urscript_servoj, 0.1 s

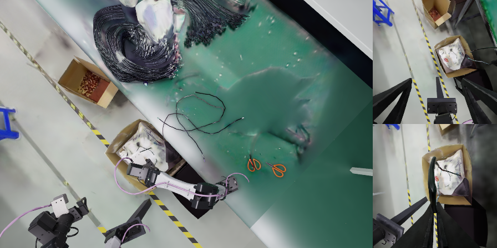R joints 50 113 90 -42 0 38, 305 54 126, 27 33 -90, 25 -93 -27, 4. L joints 13 74 90 -80 6 12, 267 354 300, 45 -1 -89, 0 -100 1, 90. Camera 283 -208 1235, 12 -5 -99, -40 -92 0
servoj([0.8713, 1.9646, 1.5705, -0.7318, -0.0065, 0.6597]) # right
rq_move(243) # right
servoj([0.2327, 1.2867, 1.5626, -1.3978, 0.1132, 0.2040]) # left
rq_move(0) # left

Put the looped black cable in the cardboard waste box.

servoj([0.8334, 2.1201, 1.4999, -0.4607, -0.0032, 0.5393]) # right
rq_move(255) # right
